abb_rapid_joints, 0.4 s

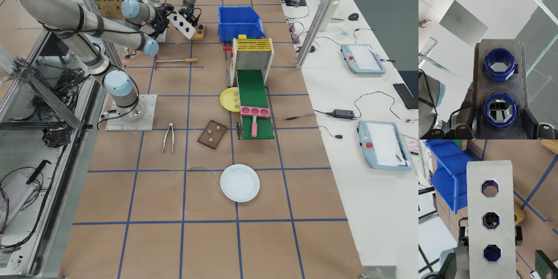R joints 134 -102 145 -189 -81 104, 225 76 271, 48 67 -57, -60 -22 -77, 85. L joints -61 -110 -137 -142 35 80, 272 120 223, -3 -96 29, 60 21 77, 55. Camera 427 -1124 998, 0 50 -87, 100 -1 -1
T_ROB_R: MoveAbsJ [133.6,-101.8,145.4,-189.2,-81.5,103.7], vmax, fine, tool0;
T_ROB_R: g_MoveTo 85.4;
T_ROB_L: MoveAbsJ [-60.5,-109.8,-137.4,-142.4,34.9,80.1], vmax, fine, tool0;
T_ROB_L: g_MoveTo 54.5;

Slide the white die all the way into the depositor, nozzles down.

T_ROB_R: MoveAbsJ [148.2,-93.0,136.7,-184.8,-105.9,112.0], vmax, fine, tool0;
T_ROB_R: g_MoveTo 85.5;
T_ROB_L: MoveAbsJ [-60.6,-109.8,-137.4,-142.3,35.0,80.1], vmax, fine, tool0;
T_ROB_L: g_MoveTo 14.6;
